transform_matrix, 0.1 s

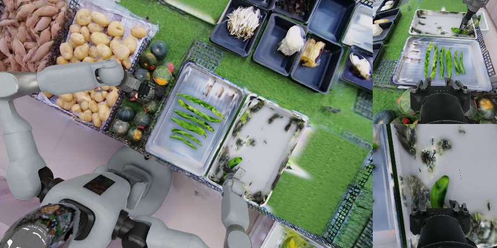R 359 -528 -40, 29 -3 -96, -16 -99 -2, 68. L 516 -4 227, 10 -56 -83, -99 -5 -9, 39. Camera 392 -215 1354, 6 2 -100, 44 -90 0
right matrix: 0.943 -0.164 0.291 0.359 -0.163 -0.986 -0.028 -0.528 0.291 -0.021 -0.956 -0.040; gripper: 0.068
left matrix: -0.005 -0.995 0.102 0.516 -0.830 -0.053 -0.555 -0.004 0.558 -0.087 -0.825 0.227; gripper: 0.039

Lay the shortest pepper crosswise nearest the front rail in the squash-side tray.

right matrix: 0.942 -0.162 0.293 0.361 -0.162 -0.986 -0.027 -0.527 0.293 -0.022 -0.956 -0.046; gripper: 0.069
left matrix: -0.005 -0.995 0.103 0.517 -0.830 -0.054 -0.555 -0.004 0.557 -0.088 -0.826 0.228
